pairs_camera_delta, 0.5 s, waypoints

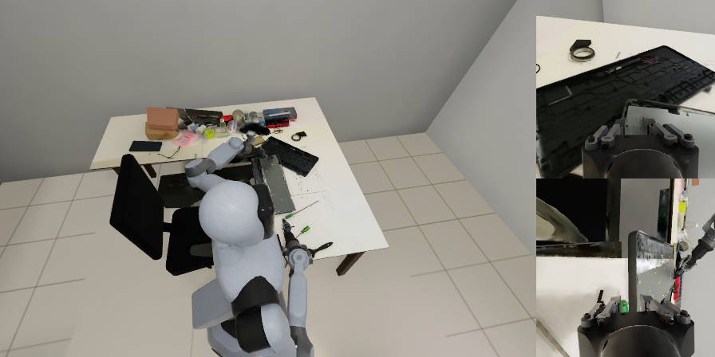R 86 242 1271, -17 -42 89, -14 -89 -44, 31. L 22 -152 1570, 75 17 64, 37 69 -62, 27. Camera 1192, 0 -61 -79

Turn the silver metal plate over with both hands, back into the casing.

R: position x=+0 y=+0 z=+0 grip=-1 | L: position x=+4 y=+29 z=-15 rotation rx=-0.8 ry=-0.4 rz=+0.6 grip=-1
